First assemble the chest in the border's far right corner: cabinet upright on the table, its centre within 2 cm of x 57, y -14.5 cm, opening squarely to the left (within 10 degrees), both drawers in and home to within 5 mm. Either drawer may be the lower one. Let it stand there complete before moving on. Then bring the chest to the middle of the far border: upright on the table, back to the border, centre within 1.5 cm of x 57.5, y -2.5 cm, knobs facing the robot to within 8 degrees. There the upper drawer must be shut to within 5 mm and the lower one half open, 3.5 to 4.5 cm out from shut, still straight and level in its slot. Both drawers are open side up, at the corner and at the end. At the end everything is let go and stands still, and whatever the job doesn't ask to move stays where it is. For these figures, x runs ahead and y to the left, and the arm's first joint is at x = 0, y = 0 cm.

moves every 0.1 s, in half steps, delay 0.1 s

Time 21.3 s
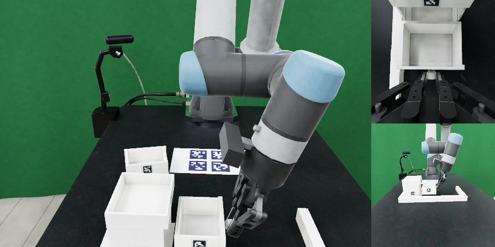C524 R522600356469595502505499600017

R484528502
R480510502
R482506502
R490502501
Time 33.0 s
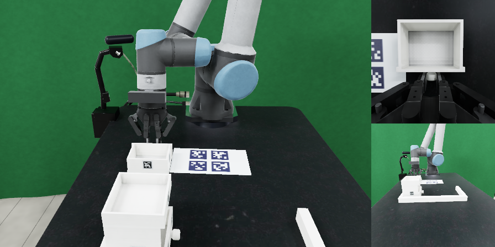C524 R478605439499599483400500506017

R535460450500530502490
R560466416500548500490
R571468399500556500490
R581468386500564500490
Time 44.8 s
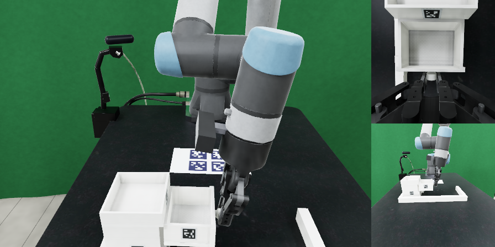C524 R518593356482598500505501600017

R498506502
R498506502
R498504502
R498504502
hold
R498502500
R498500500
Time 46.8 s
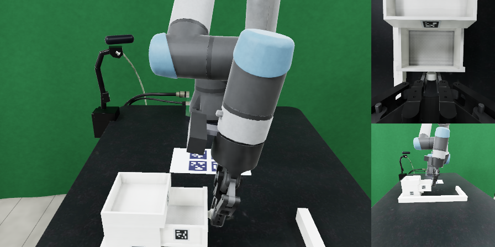C524 R515594357483598501505500600017

hold
R482498500
R464498501
R446498503
R442498504
R444498501
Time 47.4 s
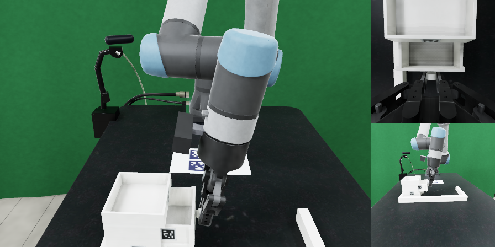C524 R508594357483598501505500600017

R448498501
R462498502
R472500501
R488500499
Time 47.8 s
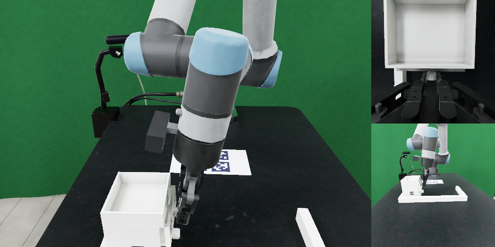C524 R499593358483598501505500600017

R494500499
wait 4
R498500500
R496500500
R494500501
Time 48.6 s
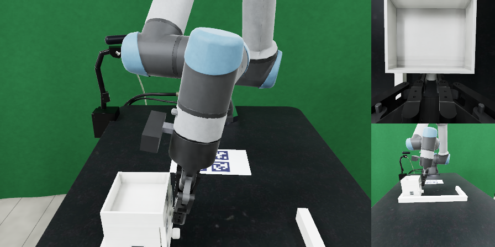C524 R498593358483598501505500600017

R494500501
R494500501
R496500500
R500500500
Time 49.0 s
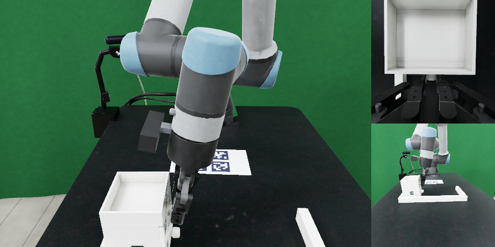C524 R498593358483599500505500600017

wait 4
R498500500500500500518
R500500500500500500518
R506482499500500500518
R512466501500500500513
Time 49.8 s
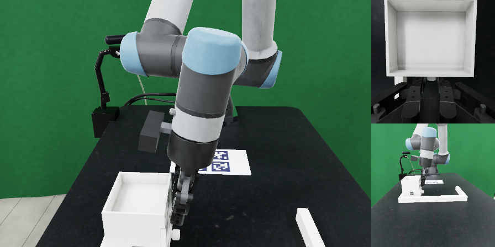C524 R498593358483599501505500600029

R516440500
R516428500
R503414506500500496500
R487412515
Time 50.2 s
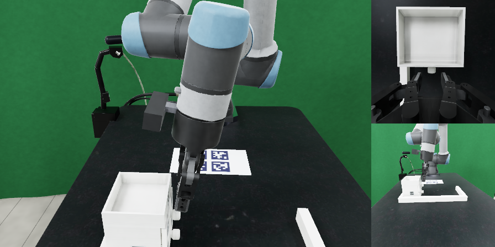C524 R500583358483599501505500600036

R457426538499500486500
R437444556498500480500
R427462561498500476500
R437466556500500480500
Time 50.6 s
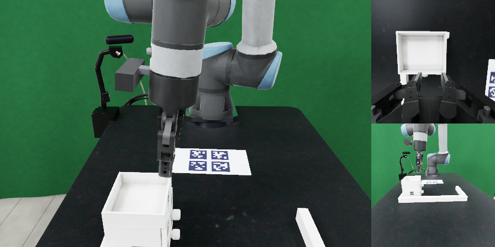C524 R491571365492600500505500600036

R459490538501500488500
R476510526499500492500
R493522511
R499518506
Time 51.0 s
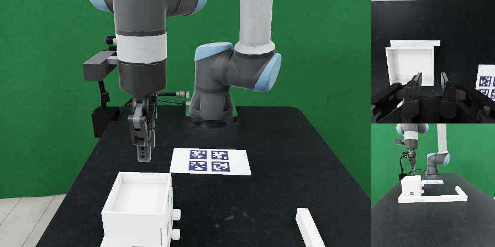C524 R483570371499600500506500600036

R504510502
R504506502
R504502502
R504502502
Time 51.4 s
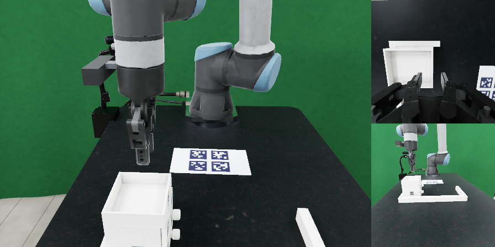C524 R483571371500600500506500600036

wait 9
R500514500
R502528502
R502540502
R502544500
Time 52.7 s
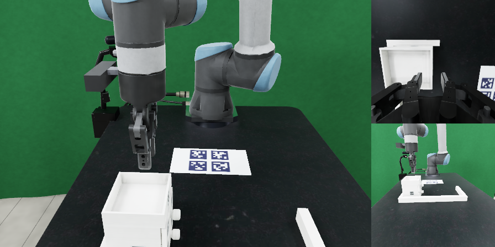C524 R484574372500600500505500600036

R500540500
R500536500
R500524500
R500520498
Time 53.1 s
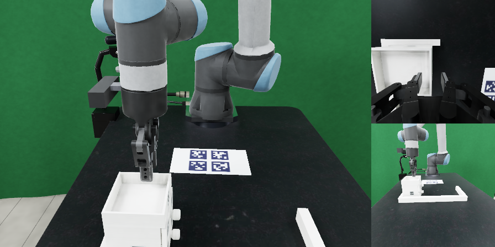C524 R484581372500600500505500600036

R500510498502500500464
R500506498502500500464
R498502500500500500464
R498502498500502500479
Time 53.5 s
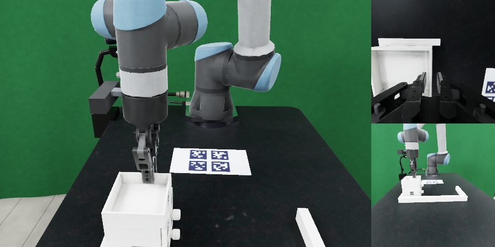C524 R484582372500600500505500600013

R498502498500502500495
hold
hold
hold
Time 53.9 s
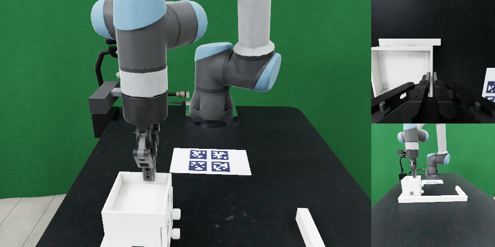C524 R484582372500600500506500600005

hold
R498484500
R498466500
R500434498500494500495
R501414494500486500495
R511422485498460500495
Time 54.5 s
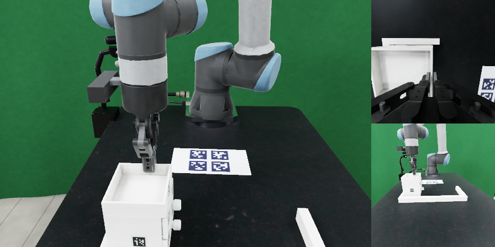C524 R485576372501600501503499600005

R518444476498438500495
R525468469498422502495
R525474467498420502495
R527486469498418500495
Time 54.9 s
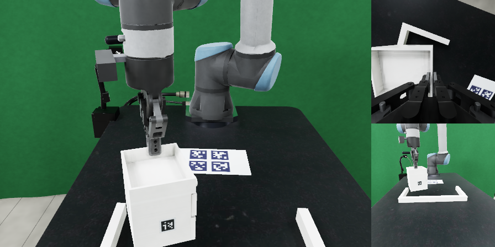C524 R488566368500600501466499594005

R525492469500418500495
R527498469500418500495
R527500467500420500495
R527506469500420500495
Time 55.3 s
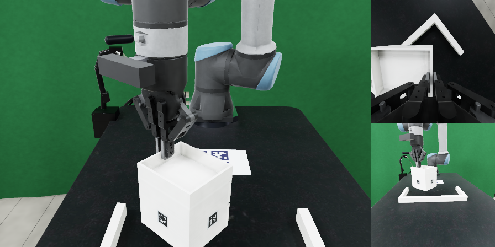C524 R493566363500600501423499564005

R527512469500420500495
R524518474498430500495
R520520474498440500495
R512522481498460500495
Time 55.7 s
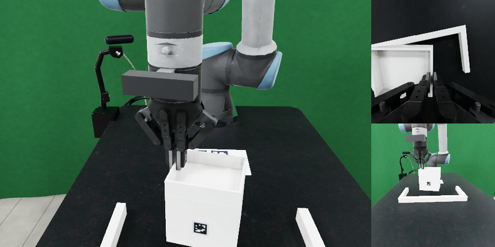C524 R498568358500600501402500521005

R509524485500470500495
R503520492500486500495
R502516496
R500508498
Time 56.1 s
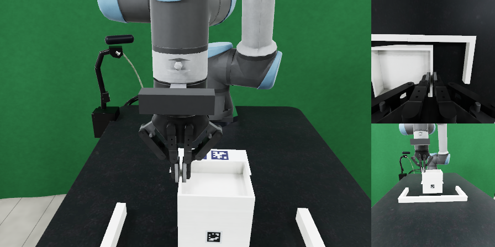C524 R499572356500600501400500504005

R500504498
hold
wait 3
R502514500
R502530500
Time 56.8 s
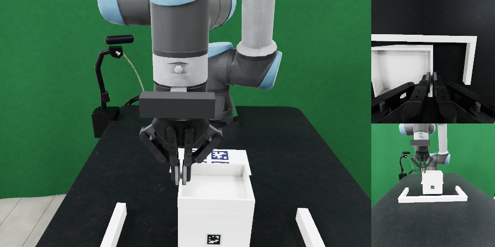C524 R499573356500600501400500504005

R502542500
R502542500
R502532500
R500522502
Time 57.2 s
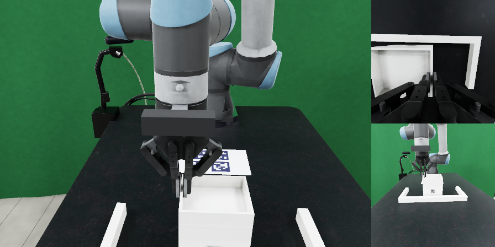C524 R500580356500600500400500504005

R500510502500500500527
R500506502500500500527
R500502502500502500527
R500502502500502500516
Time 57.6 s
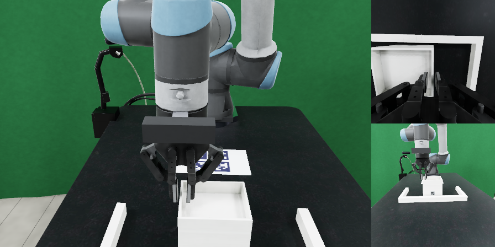C524 R500582356500600500400500504022

hold
hold
hold
R500480502
R500462502
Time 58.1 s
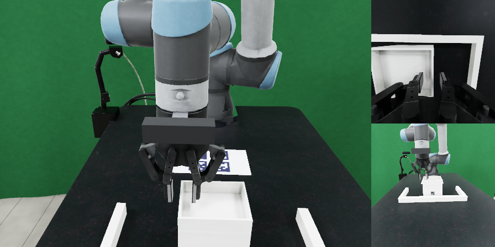C524 R500582356500600500400500505031

R497452526484500502508
R493458551470500501508
R498476583450500503508
R505492592440500502500
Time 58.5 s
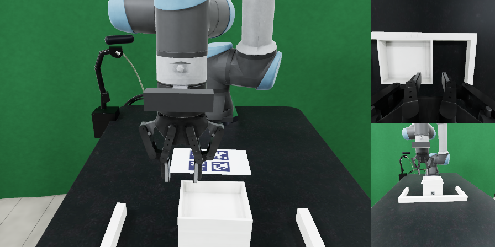C524 R499575362499599488400500505039

R534536585436500504500
R558568565440500504500
R570584543450500503500
R564578534458500500500
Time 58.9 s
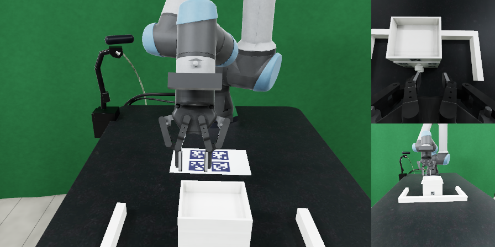C524 R506583377497588452400499505040

R539560510474500500500
R522552494486502499500
R506532483
R503522486
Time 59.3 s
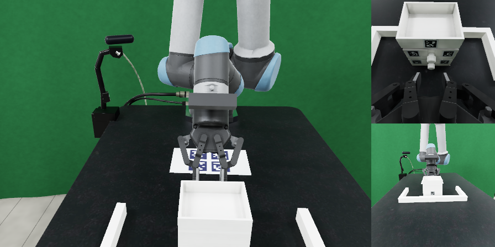C524 R513594379497579439400500505040

R499506492
R498502496
hold
hold
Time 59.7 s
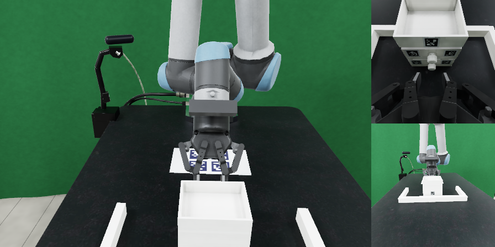C524 R513596377497579438400500505040

hold
R499512488
R498524478500498500500
R497534470
R497536470
R499534472
